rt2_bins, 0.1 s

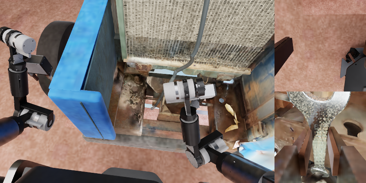R 470 -253 33, 38 -18 -91, -15 96 -25, 15. L 495 461 18, 2 0 -100, -3 -100 0, 74. Camera 61 -46 772, 48 6 -87, 11 -99 0

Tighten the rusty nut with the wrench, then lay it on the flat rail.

0 126 114 131 128 134 116 255 128 128 128 128 128 128 0
